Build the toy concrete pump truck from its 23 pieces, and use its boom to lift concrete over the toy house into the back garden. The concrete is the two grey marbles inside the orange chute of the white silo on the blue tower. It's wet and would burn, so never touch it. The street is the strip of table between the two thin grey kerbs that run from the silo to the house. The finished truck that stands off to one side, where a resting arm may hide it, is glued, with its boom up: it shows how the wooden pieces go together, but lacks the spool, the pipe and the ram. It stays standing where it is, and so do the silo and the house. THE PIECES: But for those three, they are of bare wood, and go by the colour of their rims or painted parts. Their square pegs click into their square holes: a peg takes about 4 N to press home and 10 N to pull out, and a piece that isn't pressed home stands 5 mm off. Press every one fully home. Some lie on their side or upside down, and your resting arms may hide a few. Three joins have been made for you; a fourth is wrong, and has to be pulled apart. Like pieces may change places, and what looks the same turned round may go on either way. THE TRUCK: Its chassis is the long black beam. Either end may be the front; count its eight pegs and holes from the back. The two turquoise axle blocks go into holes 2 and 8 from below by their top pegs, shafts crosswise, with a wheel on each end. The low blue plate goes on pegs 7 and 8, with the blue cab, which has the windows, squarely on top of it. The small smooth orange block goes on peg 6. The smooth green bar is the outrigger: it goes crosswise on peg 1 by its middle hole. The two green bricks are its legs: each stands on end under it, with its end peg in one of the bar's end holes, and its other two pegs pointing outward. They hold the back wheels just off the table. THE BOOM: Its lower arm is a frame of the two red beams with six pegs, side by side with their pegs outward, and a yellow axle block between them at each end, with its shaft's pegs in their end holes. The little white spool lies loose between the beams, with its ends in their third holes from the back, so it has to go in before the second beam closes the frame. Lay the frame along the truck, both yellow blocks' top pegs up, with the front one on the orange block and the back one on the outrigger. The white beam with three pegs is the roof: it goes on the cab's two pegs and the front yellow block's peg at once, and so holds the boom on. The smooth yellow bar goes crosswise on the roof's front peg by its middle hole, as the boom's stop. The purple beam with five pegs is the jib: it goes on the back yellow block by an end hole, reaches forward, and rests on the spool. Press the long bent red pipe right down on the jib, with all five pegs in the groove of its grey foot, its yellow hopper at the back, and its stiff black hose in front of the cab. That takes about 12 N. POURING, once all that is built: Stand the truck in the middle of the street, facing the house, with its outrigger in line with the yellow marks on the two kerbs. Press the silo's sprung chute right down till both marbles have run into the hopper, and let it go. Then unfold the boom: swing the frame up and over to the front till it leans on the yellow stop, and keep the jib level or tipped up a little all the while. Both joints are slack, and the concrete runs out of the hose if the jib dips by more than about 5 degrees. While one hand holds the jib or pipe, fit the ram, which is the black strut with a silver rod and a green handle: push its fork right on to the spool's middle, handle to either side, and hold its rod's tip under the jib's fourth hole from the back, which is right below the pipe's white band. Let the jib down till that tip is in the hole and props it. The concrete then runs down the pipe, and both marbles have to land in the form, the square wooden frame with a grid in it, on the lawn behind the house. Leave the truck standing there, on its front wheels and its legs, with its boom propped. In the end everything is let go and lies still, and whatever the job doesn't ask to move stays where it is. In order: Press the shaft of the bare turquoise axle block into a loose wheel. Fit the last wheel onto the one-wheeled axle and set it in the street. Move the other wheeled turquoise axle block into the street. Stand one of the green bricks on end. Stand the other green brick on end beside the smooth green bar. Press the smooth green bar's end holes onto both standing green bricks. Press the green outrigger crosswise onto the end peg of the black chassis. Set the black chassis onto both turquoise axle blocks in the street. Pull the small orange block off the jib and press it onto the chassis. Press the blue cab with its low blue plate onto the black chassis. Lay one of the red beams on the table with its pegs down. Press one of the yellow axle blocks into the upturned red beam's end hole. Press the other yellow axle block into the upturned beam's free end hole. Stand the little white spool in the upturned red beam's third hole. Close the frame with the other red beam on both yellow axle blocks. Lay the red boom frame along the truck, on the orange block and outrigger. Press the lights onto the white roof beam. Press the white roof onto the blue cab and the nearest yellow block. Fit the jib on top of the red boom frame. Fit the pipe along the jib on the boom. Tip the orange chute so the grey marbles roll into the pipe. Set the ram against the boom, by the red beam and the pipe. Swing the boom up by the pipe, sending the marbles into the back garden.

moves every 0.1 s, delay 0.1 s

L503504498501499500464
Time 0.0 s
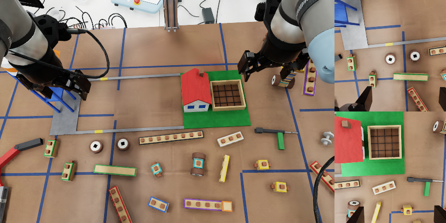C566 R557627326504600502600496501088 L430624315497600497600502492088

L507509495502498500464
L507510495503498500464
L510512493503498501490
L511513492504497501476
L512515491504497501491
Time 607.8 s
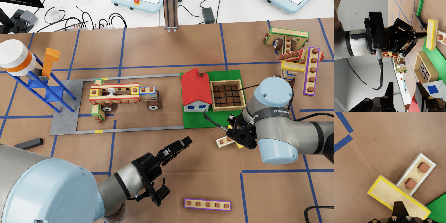C566 R557696311500600500419500559000 L509662296581520556477597497032

R500500501500532500500
R500500501500532500500
R500500501500532500500
R500500501500532500500
R500500501500531500500
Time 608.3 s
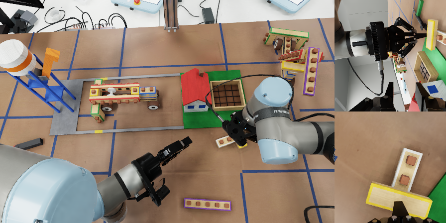C566 R557696311500600500443500582000 L509662296581520556477597497032

R500500501500526500500
R500500501500521500500
R500500501500514500500
R500500501500508500500
R500500501500504500500
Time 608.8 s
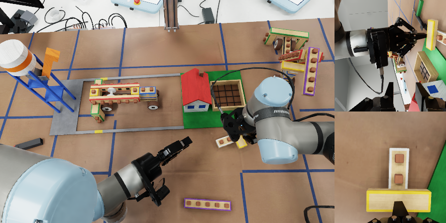C566 R557696311500600500466500594000 L509662296581520556477597497032

hold
hold
hold
hold
hold
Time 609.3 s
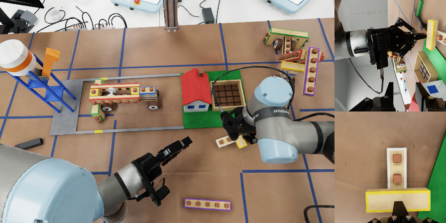C566 R557696311500600500469500595000 L509662296581520556477597497032

R500501500
R500502500
R500503500
R500503500
R500504499
R500504499
R500505499
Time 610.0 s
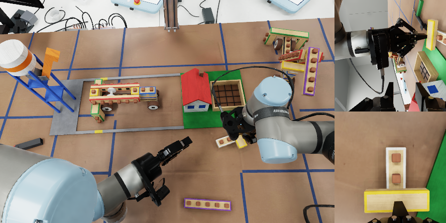C566 R557697311500600500468500595000 L509662296581520556477597497032

R499505499
R499505499
R499504498
R500504498
R500504498
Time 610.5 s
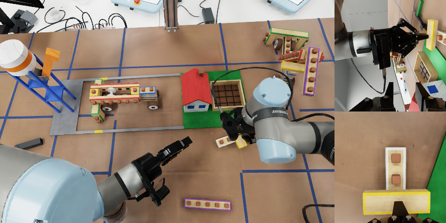C566 R557698312500600500468500595000 L509662296581520556477597497032

R500504498
R500505498
R500505499
R500504498
R500504498
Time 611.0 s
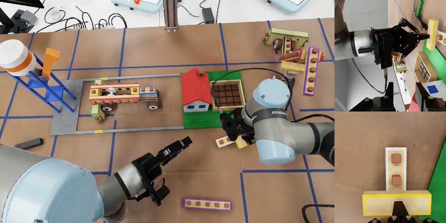C566 R557699312500600500468500595000 L509662296581520556477597497032

R500505498
R500504498
R500504498
R500504499
R500504499
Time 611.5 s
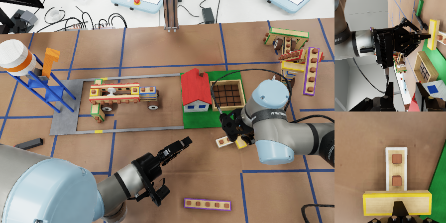C566 R557700311500600500468500595000 L509662296581520556477597497032

R500500500
hold
R500499499
R500498499
hold
R500496499 L495500503499498500522
R500493499 L490500506498496499522
R498491499501500500540 L485500509496494498522
R496490498501500499540 L481500511495493498522
R494491498501500499540 L479499512494492498510
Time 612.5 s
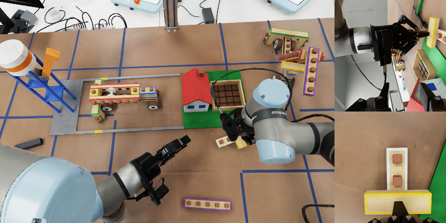C566 R557698311500600500468500595000 L507662297579521557478597495049

R493491497501500498540 L478500513494491498500
R493491497501500498538 L478500513494491498500
R493492497501500498523 L480500512495492498500
R492493497501500498511 L480500512495492498500
R490495496501500497511 L479500512495492498500
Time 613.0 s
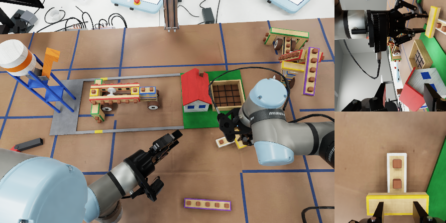C566 R555696310502600501468500595044 L501662301575523563481597488054

R488496495501500497500 L478500512494492498500
R487496495501500497500 L478500513494491498500
R486496495501500497500 L477500513494491498500
R486496495501500497500 L477500513494491498500
R488497495501501497500 L481500511495492498500
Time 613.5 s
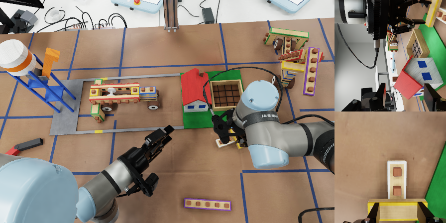C566 R551695309504600501468500595051 L495662305570525567484597481054

R491498496 L481500511495493498500
R493498497 L480500511495492498500
R494499497 L479500511495492498500
R494499498501500498500 L478500512494491498500
R495499498 L478500512494491498500
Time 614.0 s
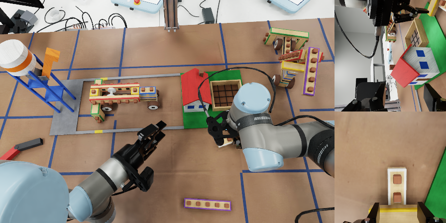C566 R548694308506600502468500595051 L489662308564527571488596474054

R495499498 L477500513494491498500
R496499499 L481500511495493498500
R497499499 L481500511495493498500
R498499499 L481500511495493498500
L479500511495492498500
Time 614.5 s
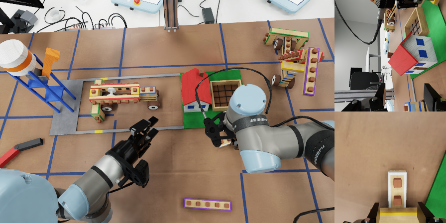C566 R547694307508600503468500595051 L483662312559531575492594468054

L478500512494491498500
L477500512494491498500
L477500512494491498500
L481500510495493498500
L481500510495493498500
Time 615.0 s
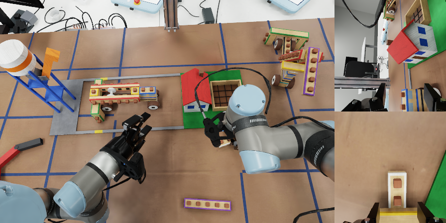C566 R547694307508600503468500595051 L477662315553534578497592462054

L481500511495492498500
L479500511495492498500
L478500512494491498500
L477500513494491498500
L477500513494491498500
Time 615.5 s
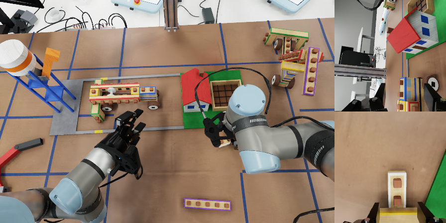C566 R547694307508600503468500595051 L471662319547537580502590457054

L481500511495493498500
L480500510495493498500
L480500509495492498500
L478499509495492498500
L476499509494491498500
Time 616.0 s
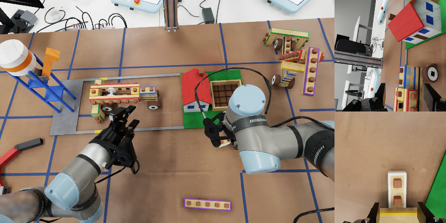C566 R547694307508600503468500595051 L465662322542541581507587452054

L475499509494491498500
L475500508494491498500
L480500506496493498500
L480500504496493498500
L480500503495492498500
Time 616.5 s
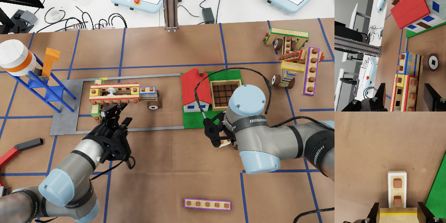C566 R547694307508600503468500595051 L459662324536545582513584448054

L478500501495492498500
L476500500494491498500
L475500499494491498500
L474500499494491498500
L479500499495493498500
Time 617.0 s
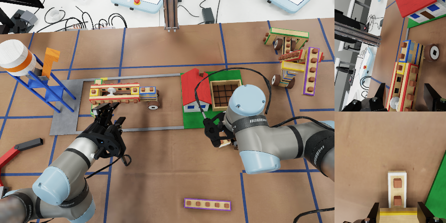C566 R547694307508600503468500595051 L452662325530549582520581445054

L478500499495493498500
L478501498495493498500
L477501498495492498500
L475501498494491498500
L475501498494491498500
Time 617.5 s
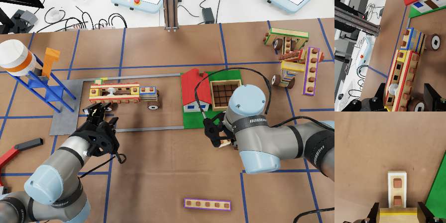C566 R547694307508600503468500595051 L446662325524553581525577442054

L474500497494491498500
L478500498495492498500
L478500497495492498500
L478501498495492498500
L476501497495492498500
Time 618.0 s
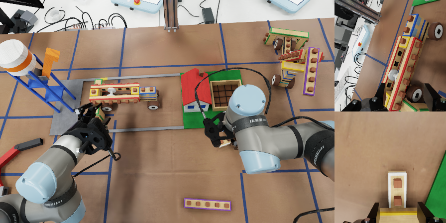C566 R547694307508600503468500595051 L439662324518557580532573440054

L475501497494492498500
L475500497494492498500
L474500498494491498500
L478500499495493498500
L478499499495492498500
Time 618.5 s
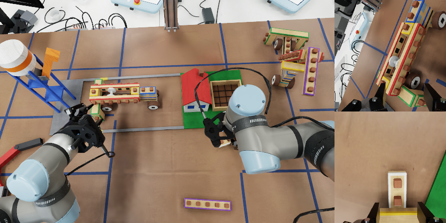C566 R547694307508600503468500595051 L432663324513562578539569439054

L478500499495492498500
L476500498495492498500
L475500498495492498500
L474499498494491498500
L474499498494491498500
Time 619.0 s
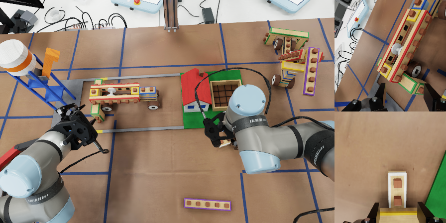C566 R547694307508600503468500595051 L425663323508566575545565438054

L478499498495492498500
L478499498495492498500
L478499498495492498500
L477499498495492498500
L475499498495492498500
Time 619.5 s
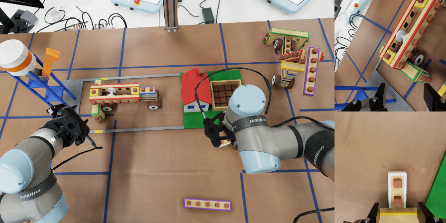C566 R547694307508600503468500595051 L418663323503570572551560439054

L475500498494492498500
L474500498494491498500
L478500499495493498500
L478499498495492498500
L478499498495492498500
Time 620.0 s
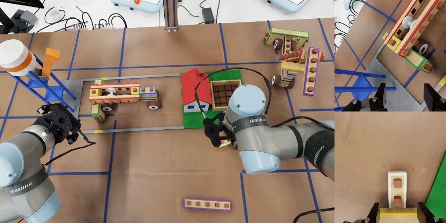C566 R547694307508600503468500595051 L411663322499574567558555440054

L476499498495492498500
L475499498495492498500
L475499498495491498500
L474499498494491498500
L478499498495493498500
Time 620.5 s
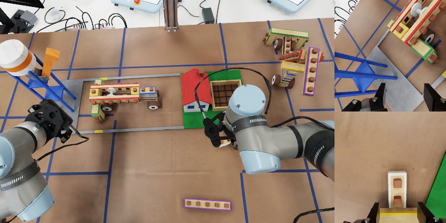C566 R547694307508600503468500595051 L404663322495578563564551442054

L478500498495493498500
L478500498495493498500
L477500497495492498500
L475500497494491498500
L475500497494491498500
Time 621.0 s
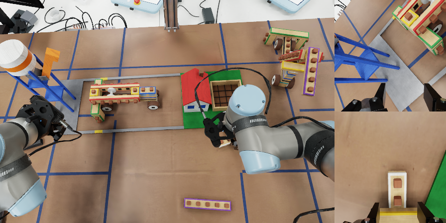C566 R547694307508600503468500595051 L398663321492581558569546444054

L474500497494491498500
L479499498495493499500
L479501496495492499500
L479503494495492498500
L478504493495492498500
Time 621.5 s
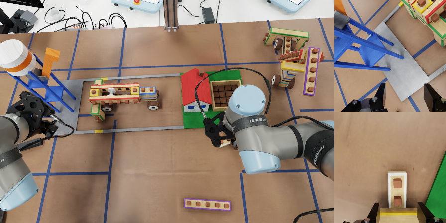C566 R547694307508600503468500595051 L391663320489584552574542448054

L477505492494491498500
L477505491494491498500
L477506491494491498500
L482504493495493498500
L482505492495493498500
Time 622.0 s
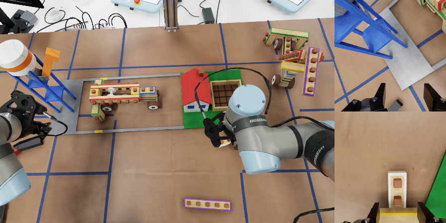C566 R547694307508600503468500595051 L384665318486588546579538452054

L483506491495493498500
L482507489495492498500
L481508488494492498500
L480509488494491498500
L479509488494491498500
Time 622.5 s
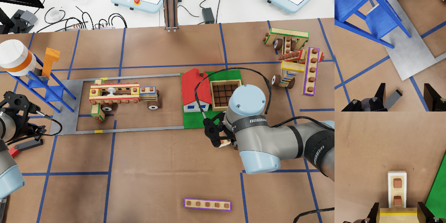C566 R547694307508600503468500595051 L379667315485590540584533457054

L482508490495493498500
L482507490495493498500
L482508489495492498500
L482508488495492498500
L481508488494491498500
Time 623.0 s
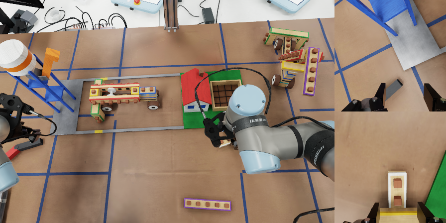C566 R547694307508600503468500595051 L374669312484593534588529462054

L480509487494491498500
L480509487494491498500
L483507489495493498500
L483507489495493498500
L483507489495493498500
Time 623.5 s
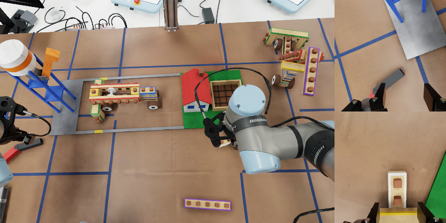C566 R547694307508600503468500595051 L368672308483595527591526468054

L481508489495492498500
L480509488494492498500
L480509488494491498500
L480509487494491498500
L483507489495493499500
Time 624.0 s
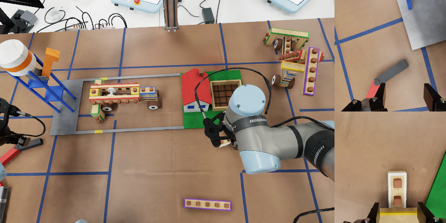C566 R547694307508600503468500595051 L363674305483596520594522474054

L483507489495493499500
L483507489495492498500
L481508488495492498500
L480508488494491498500
L480509487494491498500
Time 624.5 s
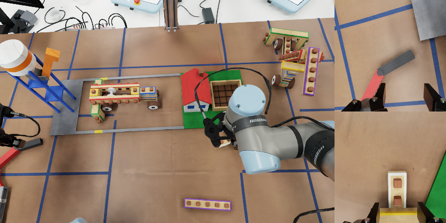C566 R547694307508600503468500595051 L358677302483598514596519480054

L480509487494491498500
L483507489495493498500
L483507489495493498500
L483507489495493498500
L482508488495492498500
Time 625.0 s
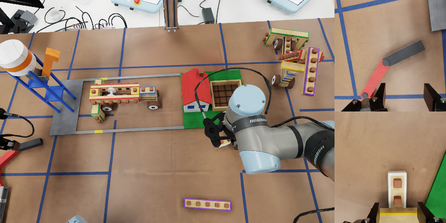C566 R547694307508600503468500595051 L352679298484599507598516487054

L481509488494492498500
L480509487494491498500
L480509487494491498500
L483507489495493498500
L483507489495493498500
